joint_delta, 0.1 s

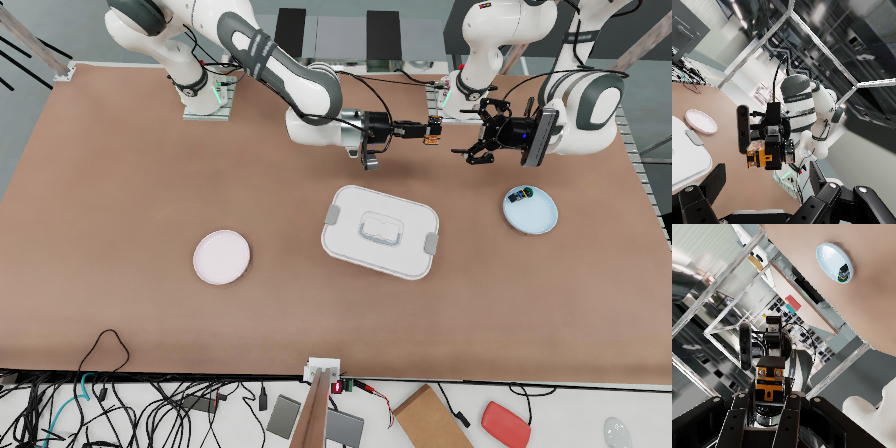R joints 35 37 29 -87 121 145 -12, 396 261 375, 1 100 0, -71 0 -71, 31. L joints 4 -6 7 -146 -80 82 95, 401 315 376, -2 -100 1, -71 2 71, 89. Camera 836 28 933, -33 0 -95, -2 100 0

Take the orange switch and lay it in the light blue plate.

R495501504499505500494469
